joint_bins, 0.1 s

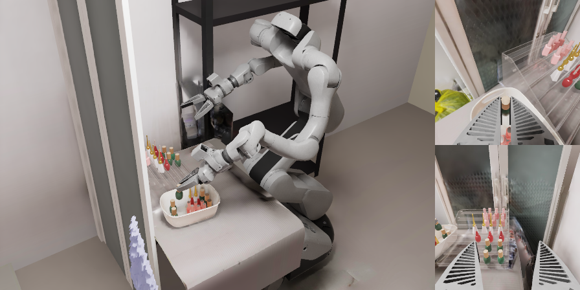R joints -127 4 7 -164 6 -17 5, 344 -264 223, 94 -2 -35, -3 -100 -2, 119. L joints 36 12 5 -115 36 66 -72, 613 114 155, 56 -49 -67, -65 -76 0, 16. Camera 1243 1311 1272, -46 -69 -56, -83 56 0

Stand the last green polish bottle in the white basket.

128 128 128 128 128 128 128 253 127 132 130 127 118 131 135 1
